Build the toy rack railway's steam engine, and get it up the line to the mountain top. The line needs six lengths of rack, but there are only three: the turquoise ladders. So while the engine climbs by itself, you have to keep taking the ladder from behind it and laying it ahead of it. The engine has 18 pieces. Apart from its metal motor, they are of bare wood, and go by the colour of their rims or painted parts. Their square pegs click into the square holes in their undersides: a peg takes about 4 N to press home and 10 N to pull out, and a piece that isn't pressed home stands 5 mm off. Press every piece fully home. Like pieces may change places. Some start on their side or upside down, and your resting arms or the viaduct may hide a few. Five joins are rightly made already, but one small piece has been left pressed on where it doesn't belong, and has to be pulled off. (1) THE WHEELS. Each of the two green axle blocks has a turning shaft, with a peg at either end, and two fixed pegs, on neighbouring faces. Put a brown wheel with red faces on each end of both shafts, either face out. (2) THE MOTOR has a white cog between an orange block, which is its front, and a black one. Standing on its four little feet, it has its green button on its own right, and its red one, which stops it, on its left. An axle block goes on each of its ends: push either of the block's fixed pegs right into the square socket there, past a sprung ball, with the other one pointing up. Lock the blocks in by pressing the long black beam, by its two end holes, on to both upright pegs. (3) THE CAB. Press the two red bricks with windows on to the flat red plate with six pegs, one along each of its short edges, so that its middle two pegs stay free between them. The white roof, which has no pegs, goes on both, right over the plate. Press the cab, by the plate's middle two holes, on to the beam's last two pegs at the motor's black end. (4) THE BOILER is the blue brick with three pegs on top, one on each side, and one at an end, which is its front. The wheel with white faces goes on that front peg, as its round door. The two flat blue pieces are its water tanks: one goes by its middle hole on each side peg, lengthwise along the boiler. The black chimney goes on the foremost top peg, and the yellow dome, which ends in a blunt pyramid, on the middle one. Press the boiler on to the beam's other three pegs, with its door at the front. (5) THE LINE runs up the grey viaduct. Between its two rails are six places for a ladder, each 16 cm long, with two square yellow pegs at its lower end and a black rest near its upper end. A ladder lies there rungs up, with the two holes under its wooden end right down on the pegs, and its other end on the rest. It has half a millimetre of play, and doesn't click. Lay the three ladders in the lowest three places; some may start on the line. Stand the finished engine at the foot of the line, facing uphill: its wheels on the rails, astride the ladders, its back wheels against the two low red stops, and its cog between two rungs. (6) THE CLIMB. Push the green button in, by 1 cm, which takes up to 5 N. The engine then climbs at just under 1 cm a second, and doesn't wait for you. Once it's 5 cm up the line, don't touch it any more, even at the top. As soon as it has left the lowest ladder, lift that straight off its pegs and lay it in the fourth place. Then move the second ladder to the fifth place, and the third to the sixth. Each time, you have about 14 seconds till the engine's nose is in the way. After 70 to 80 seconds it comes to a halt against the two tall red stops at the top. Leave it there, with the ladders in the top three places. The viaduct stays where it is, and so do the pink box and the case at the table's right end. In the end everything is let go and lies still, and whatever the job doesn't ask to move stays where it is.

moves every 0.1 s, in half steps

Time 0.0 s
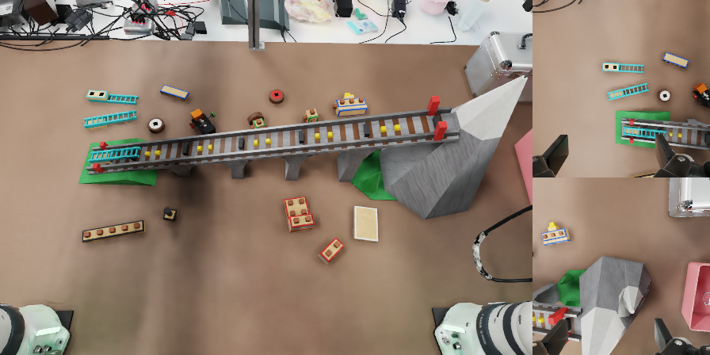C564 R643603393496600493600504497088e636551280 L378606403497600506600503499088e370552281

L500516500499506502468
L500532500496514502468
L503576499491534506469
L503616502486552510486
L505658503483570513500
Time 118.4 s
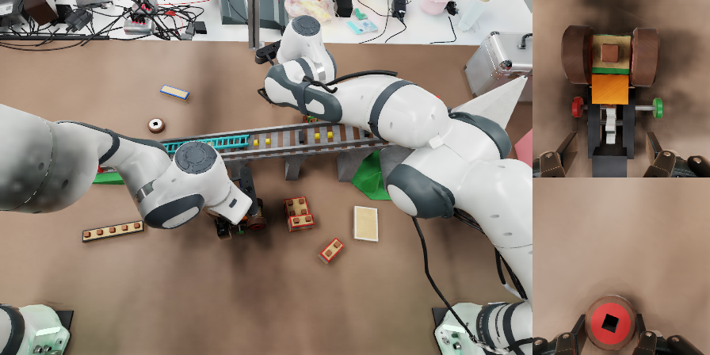C564 R516713431486597522584500555051e586623317 L480711321505600502521501402072e409561276

hold
hold
hold
hold
hold
hold
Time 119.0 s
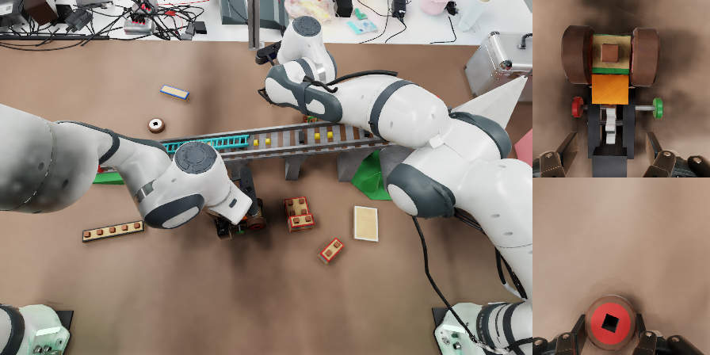C564 R517714431486597522584500555051e586623317 L480711321505600502521501402072e409561276

R501496498
hold
hold
hold
hold
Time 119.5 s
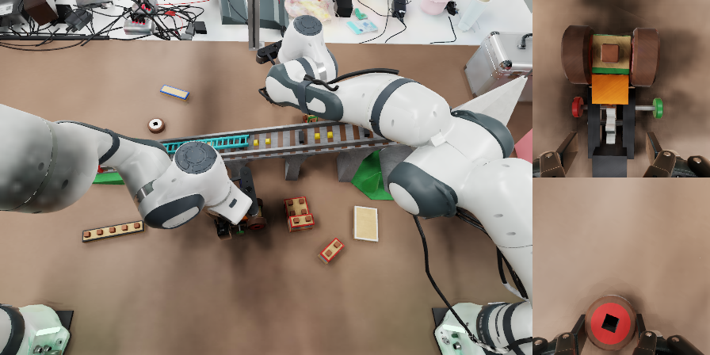C564 R517713431486597521584501554051e586622317 L480711321505600502521501402072e409561276

hold
hold
R497492501 L497490501
R497480501 L497482501
R497460501 L496458500
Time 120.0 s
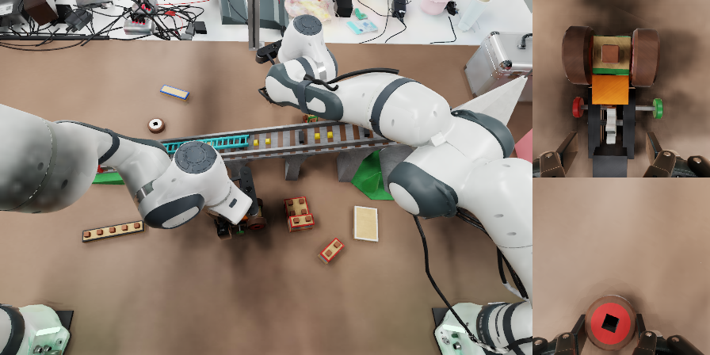C564 R517713431485597522584500555051e586622317 L480711321505600503521501402072e409561276

R500444500 L494434499
R506430494 L490420496
R512422488 L487412494
R528424473 L486430492
R541430460496498495490 L486448492
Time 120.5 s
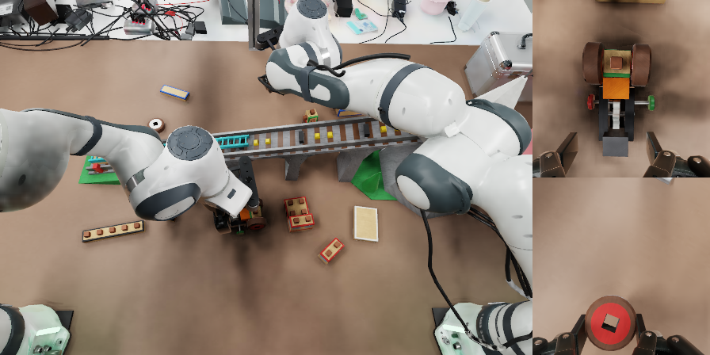C564 R516699431483596523583501556051e586611315 L481698322506600504521502402072e403556272

R564438438496498495490 L486472492
R581444423496498495490 L488488493
R600448402498496496490 L491496495
R614450387498496496490 L493496496
R625456377497496498490 L495496497
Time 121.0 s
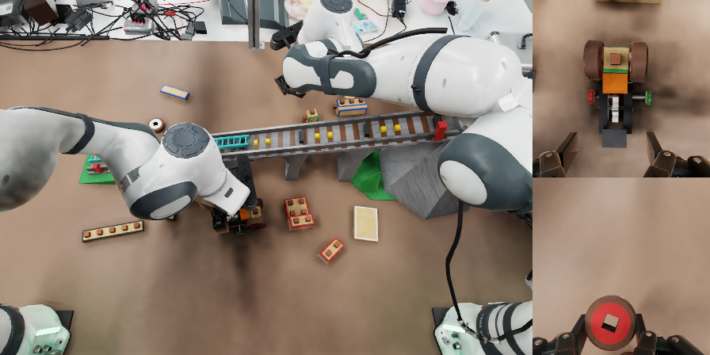C564 R528690419484596522581500559051e591587306 L480696321506600503521502402072e401554271

R632460370497496498490 L497494498
R620474381 L498494499
R606486396497498501490 L501494498
R575500429 L503496499
R547508458
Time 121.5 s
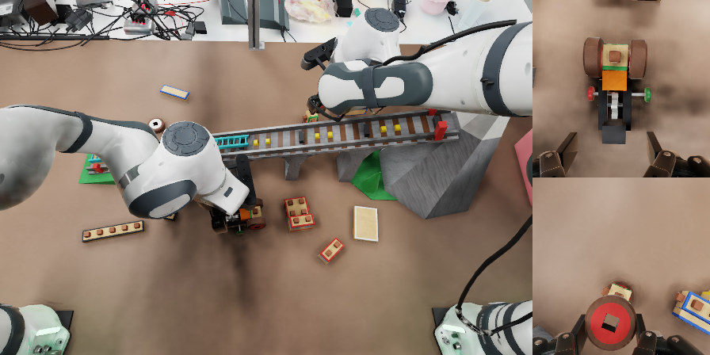C564 R547687399485597519579501561051e600567295 L479696321505600503521502402072e400554270

R522506488
R507502504
R499496513
R495492516
R494492517
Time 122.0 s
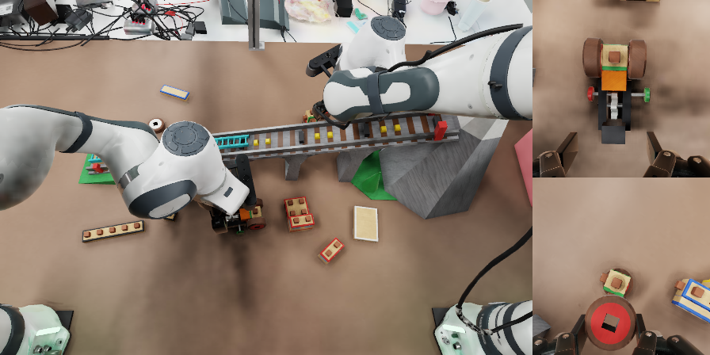C564 R549689397485597519579501561051e602566293 L479695321505600503521501402072e400554270

R494492517
R497492517
R498494515
R499496513
R499498509
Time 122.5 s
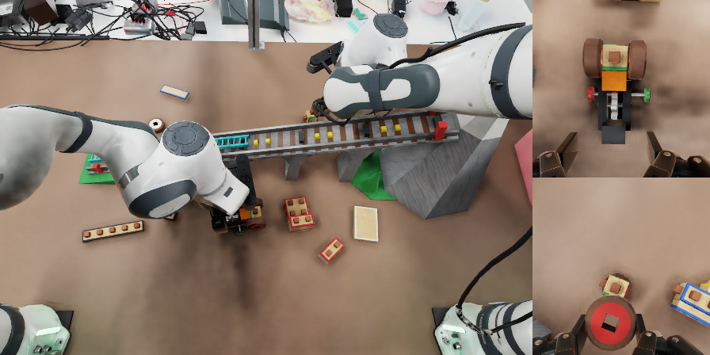C564 R549688398483597520580501560051e602566293 L479695321505600503521501402072e400554270

R500502504
R499504502
R500506500
R500506500
R500506500
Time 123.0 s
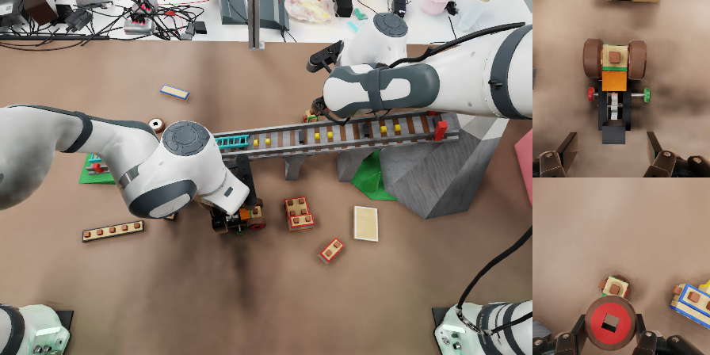C564 R549687399483597520580501560051e601566293 L479695321505600503521501402072e400554270

R500506500
hold
hold
hold
hold
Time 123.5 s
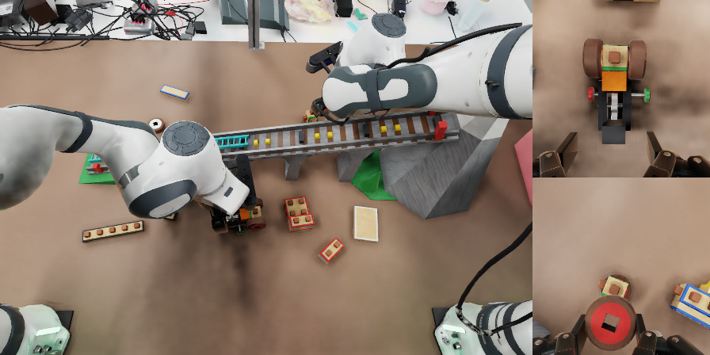C564 R549688399484597520580501560051e601567294 L479695321505600503520501402072e400554270

hold
R496502507
R490506513501498498490
R483520524
R476532532502498497490
R476538535
R477538533504498498490
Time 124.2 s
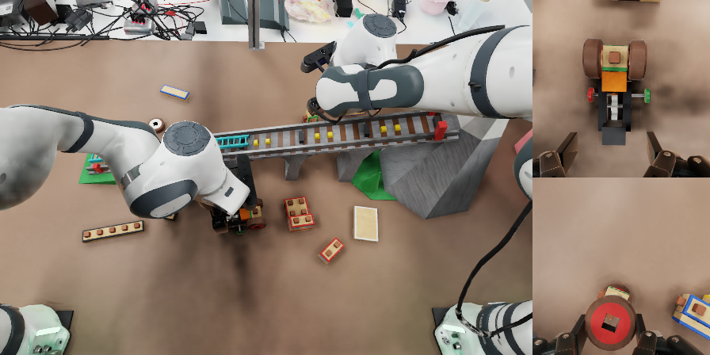C564 R546691402485597520579500561051e598570296 L480696321505600502520501402072e400554271

R483530524
R490522517
R494510510
R496502507
R497498505
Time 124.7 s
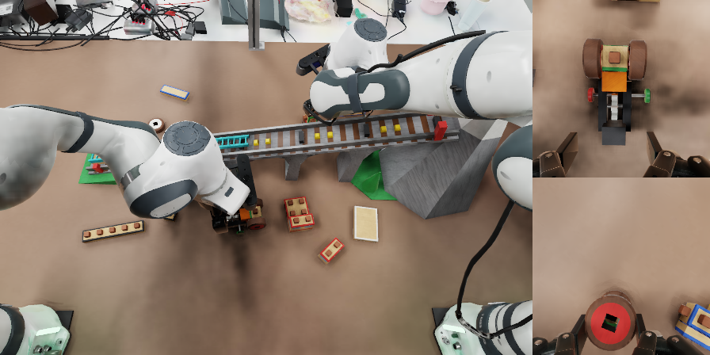C564 R544695404486597520579499562051e596573299 L480696321505600502520501402072e400554271

R497498505
R498498503
hold
hold
hold
hold
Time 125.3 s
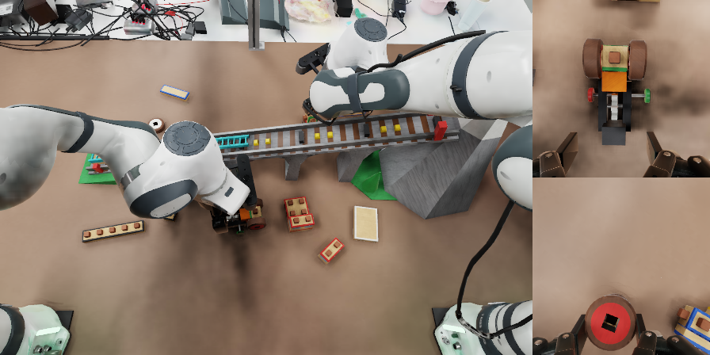C564 R544695405485597521579498562051e596573299 L480696321505600502520501402072e400554271

R502504497
R502504497
R504502498
hold
hold
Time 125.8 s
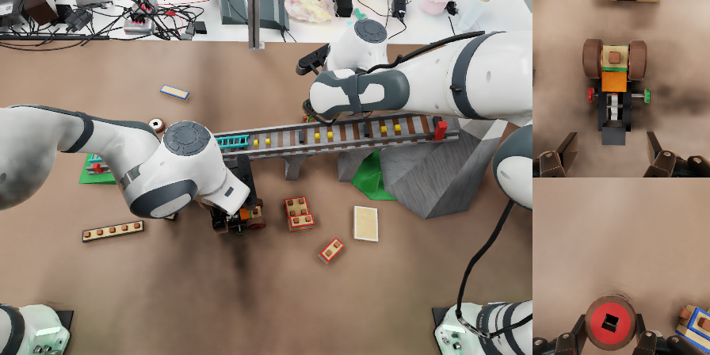C564 R544695405485596521579499562051e596574299 L480696321505600502520501402072e400554271

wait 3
R499500497
R501502498
R501508498
R501512498
R500514500
R500514500
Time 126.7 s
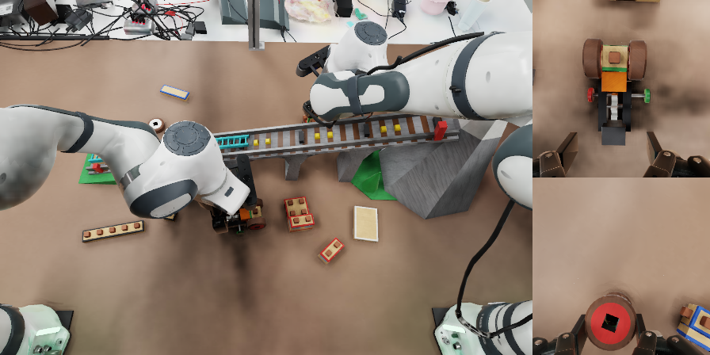C564 R544696404485597521579499562051e596574299 L480696321505600502520501402072e400554271

R501514503
R500512504
R500510504
R500508504
R500508504
R500508504
R500508504
R500508504
R500508504
R499508502
R499508502
R499508502
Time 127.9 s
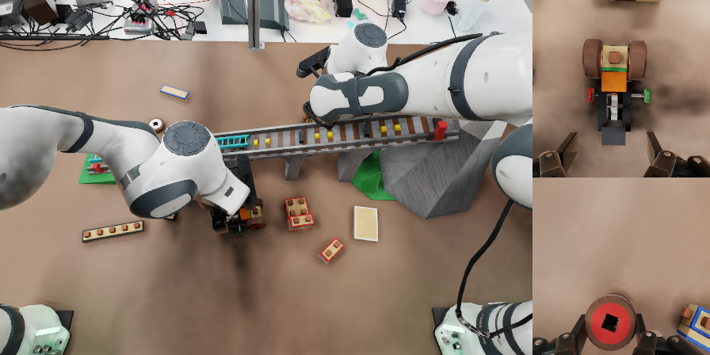C564 R544697405485596522579499561051e596574300 L480696321505600502520501402072e400554271

R499508502
R499508502
R497498505
R500494500
R501494498
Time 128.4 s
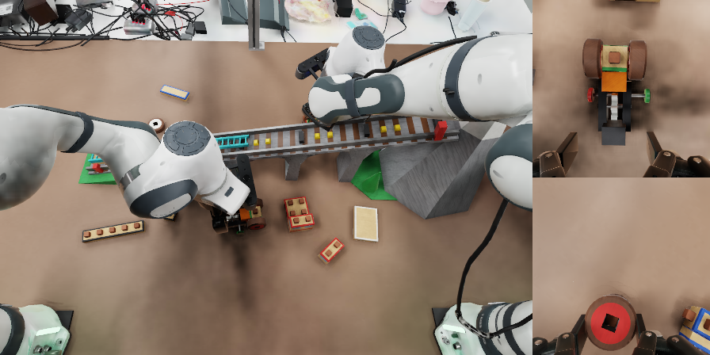C564 R544699405485596522579499561051e595575300 L480696321505600502520501402072e400554271

R501494498
R501494498
R501494498
R501494498
R502496497
R502496497
R502496497
R503506495
R504516493497500498490
R505524491
R505532491
R507536493
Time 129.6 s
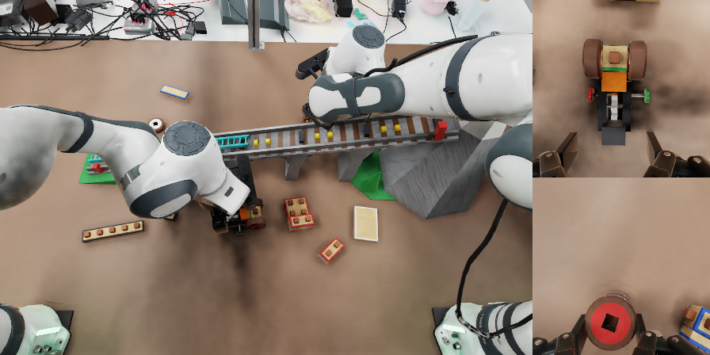C564 R544699405485597521579499562051e596575301 L480696321505600502520501402072e400554271

R507540493
R507536493
R506534494
R506534494
R506534494
R504524498
R502516501
R498508503503500499490
R497500505
R497500505
R497500505
R497500505
R497502505
R497500505
R497500505
R497500505
R497500505
R497502505
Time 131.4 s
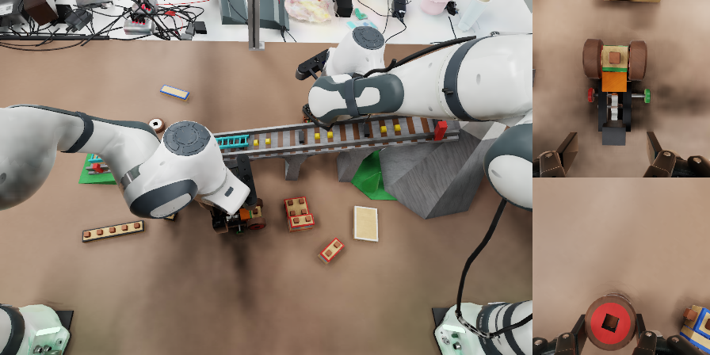C564 R544700405485597521579499562051e595576301 L480696321505600502520501402072e400554271

R498502503
hold
hold
hold
hold
R500490500 L498486499500494500494
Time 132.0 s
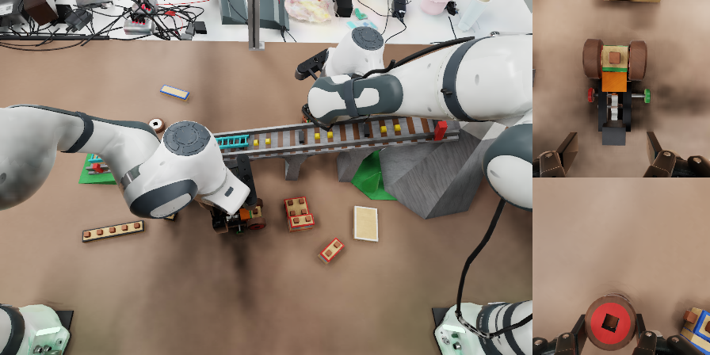C564 R544700405485596521578499562051e595576301 L480696321505600502520501402072e400554271

R502482501 L496472500498490499494
R502460501 L492450502491468495495
R503442499 L485434505486446492500
R504416493 L480428506479424489500
R508396486 L475428510474410489500
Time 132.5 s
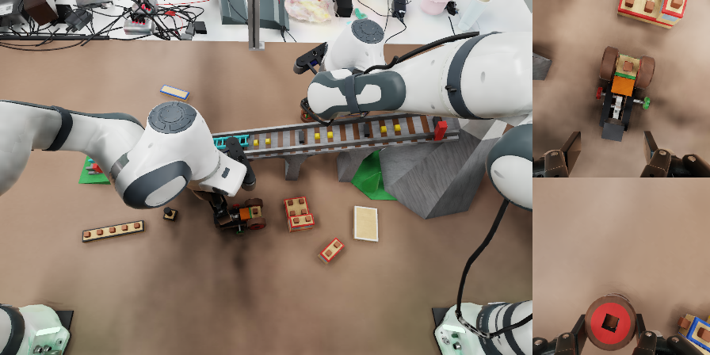C564 R542694408484596524578497563051e596574299 L480687322512599497545492411067e395552268

R505366473496496502490 L475434510470404488500
R503346462498490503490 L479440511465402488500
R490332440500474507490 L485444509462402489500
R484326420503460511490 L489448510461402488500
R474330394506446513490 L494448513458402488500
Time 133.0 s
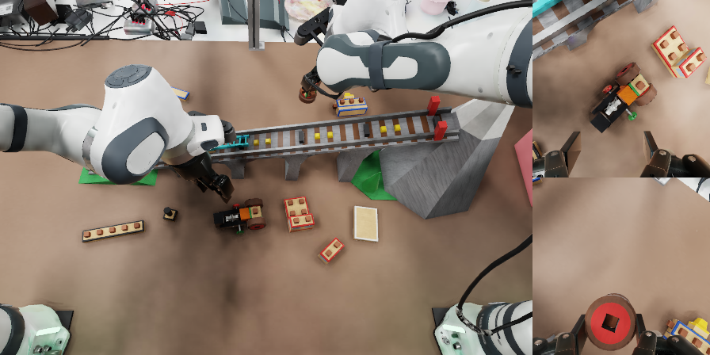C564 R537666405478594525570497572051e603563291 L479676326528595488584470456067e388549265

R464338375507436516490 L497446512455404486500
R455350359508426521490 L499444516453404485500
R449360351509418524490 L503442518451406484500
R446374347509412527490 L505440519448408482500
R444386343511408528490 L508438521446410481500
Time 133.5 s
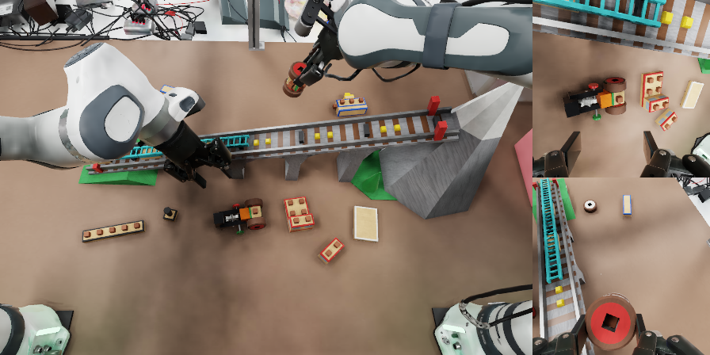C564 R525639384457589517528496596051e614553276 L480666331549586485586454521067e383548263

R441410344513406529490 L510436525443414479500
R438430345514406530490 L513432529441414478500
R440474353515410528490 L515430533438418476500
R444510362514416527490 L516428536435420472500
R460548393510438522490 L517426541435422469500
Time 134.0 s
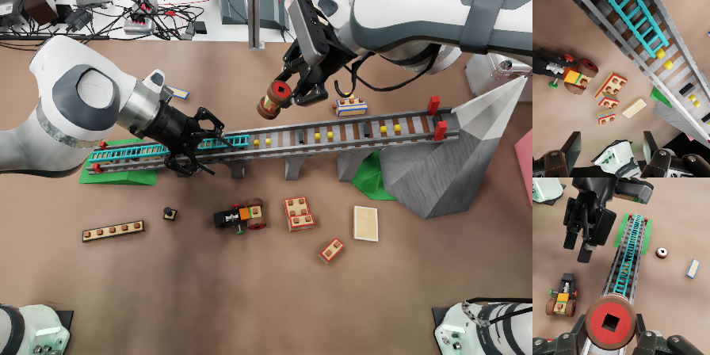C564 R512632360440580495473485595051e618550270 L484654338571569490551459575067e380547261

R476568421504456517490 L518424547433424468500
R487560452500476512490 L522424549432430465500
R492546471499488509490 L525426551433436464500
R492520483499494509490 L532438548443448467500
R492502486499496509490 L537448546450456471500
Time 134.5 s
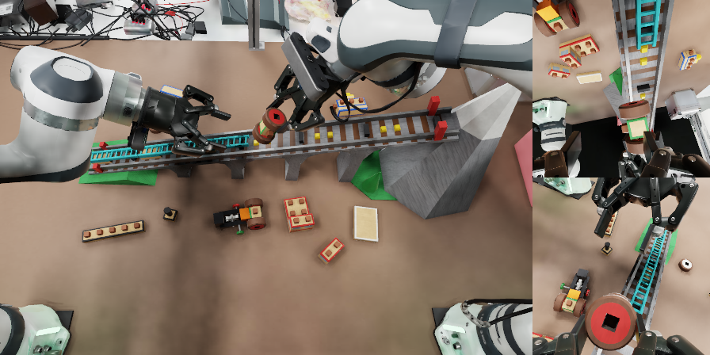C564 R510643354440579488460484590051e616551272 L487642347587550502506485599067e378547261

R492490486499498509490 L540468534463472480500
R492486486499500509490 L541484525473484486500
R492486486499500509490 L534498517483492494500
R492486486499500509490 L530504512488496497500
R494488487500500507490 L527506510489498498500
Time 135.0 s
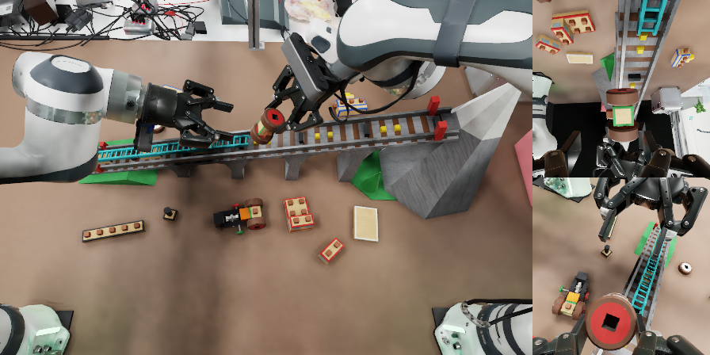C564 R509643354438577487460483590051e616551272 L490638350590543507495495600067e378547261

R500492488 L525504509491500499500
R504494490 L524504507491500499500
R505494491 L524504507491500499500
R503496495 L521504508493500500500
R502498497 L515506507
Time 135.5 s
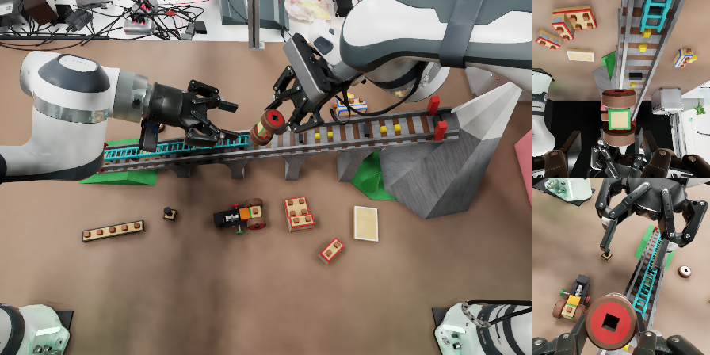C564 R509642352437576488460482590051e617550270 L493638350590543506494498600067e380547263

L506504506
L498502503
L493498500
L492496498
L494496494
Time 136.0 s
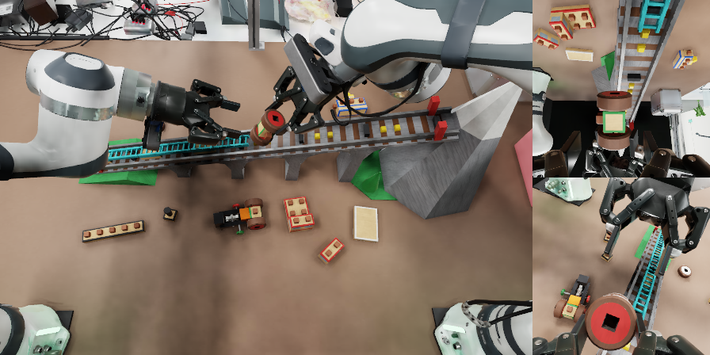C564 R510642352437576488460482590051e617550270 L493639352590543506494500600067e381548264

L497496493
L497496493
L496496495
L496496495
L496496495
L512504496501502503500
L529514495501504503500
L549524497500504504500
L564534502499504506500
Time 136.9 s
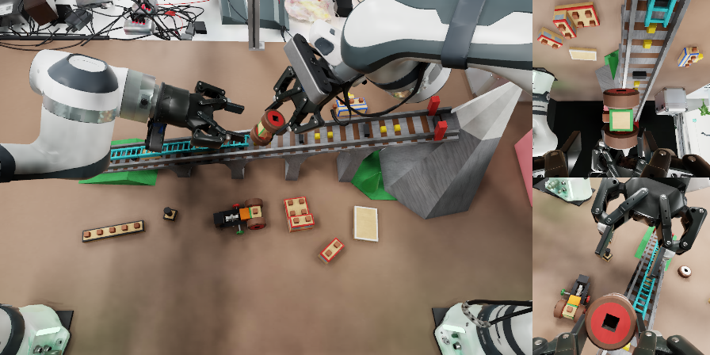C564 R510642352437576488460482590051e617550270 L496639349590543503497499600067e382548264

L573544512499502506500
L577552517499502506500
L569550521499500506500
L560544521
L546536521
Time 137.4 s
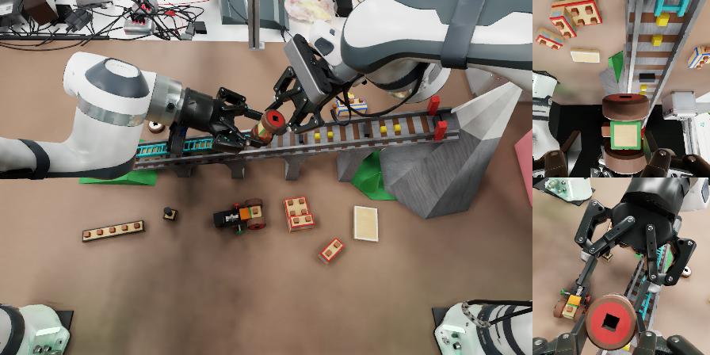C564 R510642352437576488460482590051e617550270 L506644349589546500500500600067e389550270

L536528518
L526522516501494503500
L519518514500494500500
L518516513500494500500
L516516512500494500500
L518516513500494500500
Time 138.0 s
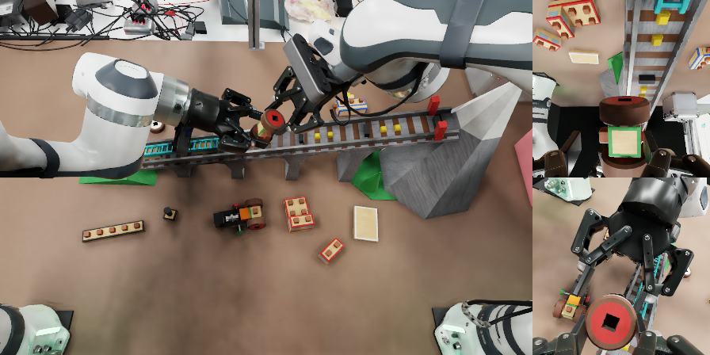C564 R509642352437576488461482590051e617550270 L508645349589546500500500600067e391551271

L518516513500494500500
L516514512500496500460
L511512509502498501460
L505506508502498501460
L503502502503500499460
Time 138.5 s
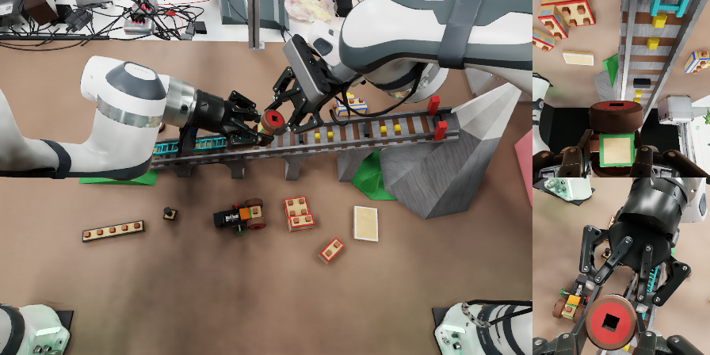C564 R509642352437577488460482590051e617550271 L510648351588547502497500600043e393552273

L502498497501502498460
R500496500 L502498497501502498460
R500496500 L502498497501502498460
R500496500 L502498497
R500496500 L502498497
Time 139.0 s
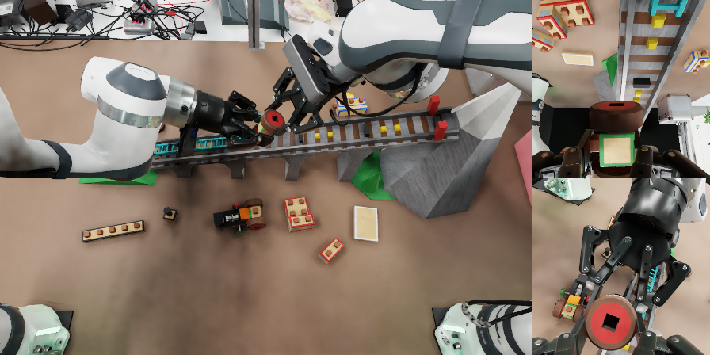C564 R509642352437577488460482590051e617550271 L510648351588547503497500600043e393552273

R500496500 L502498497
R500496500 L500498496
R500496500 L500498496
R500496500 L501498494
L501498494
L501498494
L501498494
L501498494
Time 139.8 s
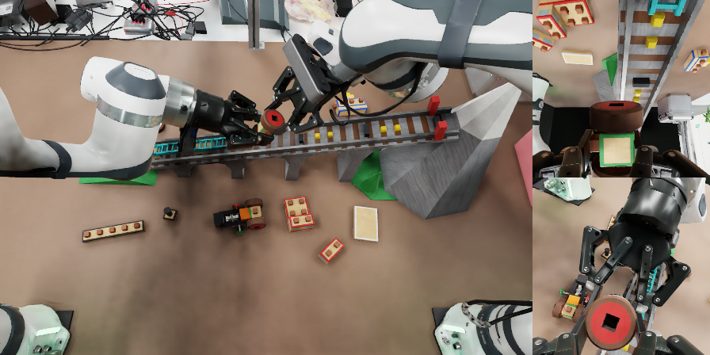C564 R509642353437576488461482590051e617550271 L510647352589546503497499600043e393552273

R501498498500498500526 L501498494
R501498498500498500526 L501498494
R500498500500498500526 L501500494
R503500499500500500519
R506504499498500499507 L491504506
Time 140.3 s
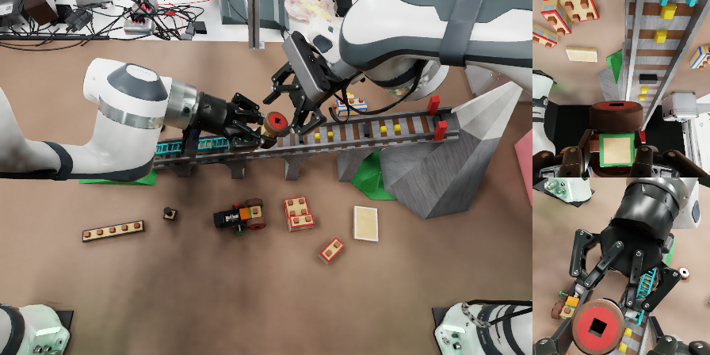C564 R509641353436576488460481590077e617550271 L512647349589545501499500600043e393552273

R507508497 L488504512
R507508497 L488504512
R507508497 L488504512
R507508497 L488504512
R507508497 L490502508
R506508499 L494500506
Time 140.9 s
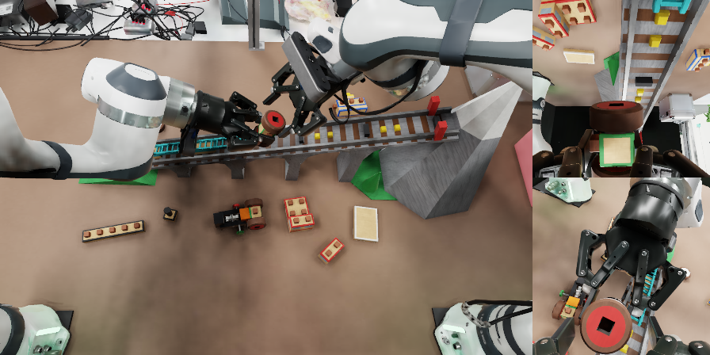C564 R509641352436576487460482590077e617550271 L510647351589546502498500600043e393552273

R506506499
R512494503
R518484504
R532464506
R544444508
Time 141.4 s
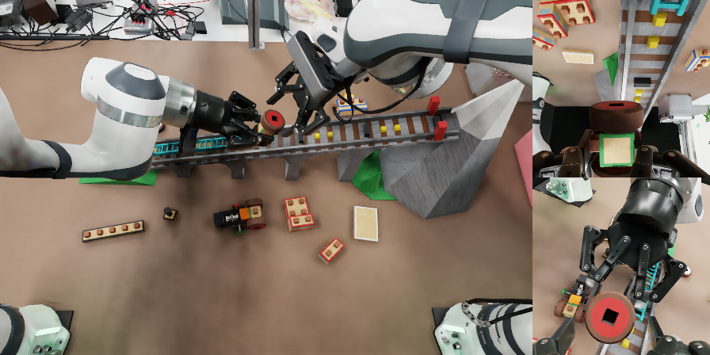C564 R511640353436576487461483590077e618550270 L510647351589546502498500600043e393552273

R555428503502500497493 L486498503
R563422497502502492493 L472498511
R532472468502508482494 L429498531
R496526441499514471500 L390498545
R454590415499518464500 L347494561
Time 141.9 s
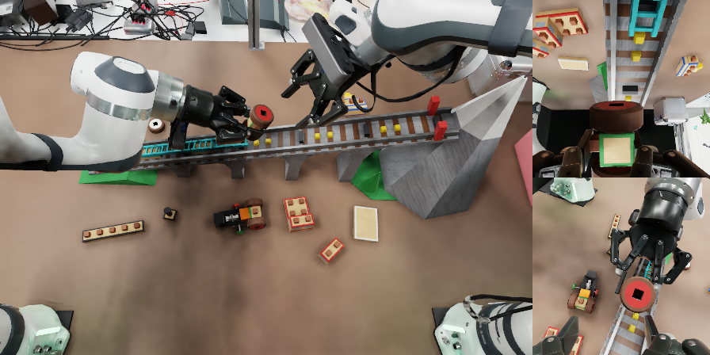C564 R517634350441580487463487592070e622548266 L501649357588547503497499600043e390552274

R420632406501522461500 L321488568
R401654406503522462500 L315486567
R394662416503520464500 L321484561
R393664429502518466500 L352486545
R394664439503518469500 L380488534
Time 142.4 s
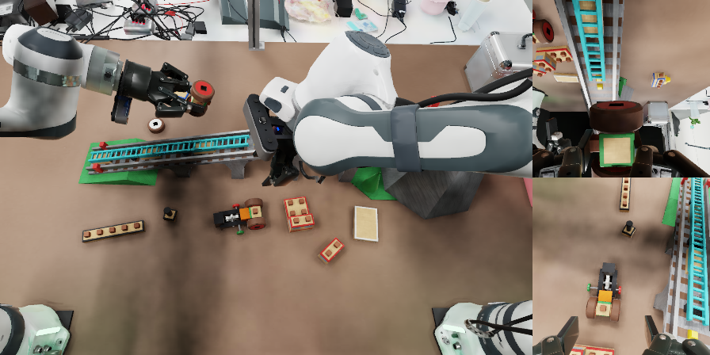C564 R502662330461592491472498596070e610552269 L468648373588547504496499600043e382551276

R393658448502516473500 L421490517
R391652456504516479500 L452490506
R401632470503512483500 L479490496
R413614481505508489500 L491490492
R436580498506506494500 L496490491
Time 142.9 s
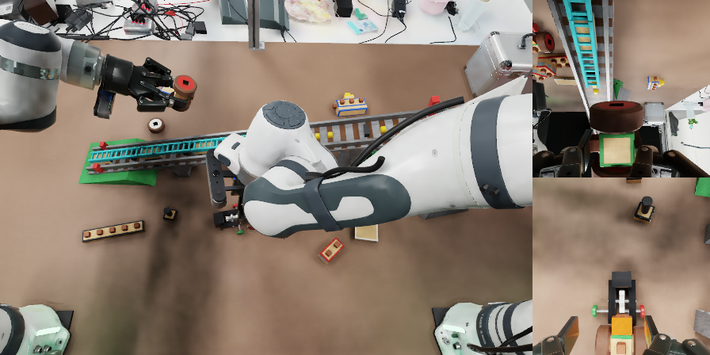C564 R488689319474596492480503598070e592562276 L460648376588547504496499600043e379551276

R452552510507504497500 L496490491
R466522514507502500500 L496490491
R475504513509500501500 L496490491
R478494510508500502500 L496490495
R481494507508500502500 L497492498
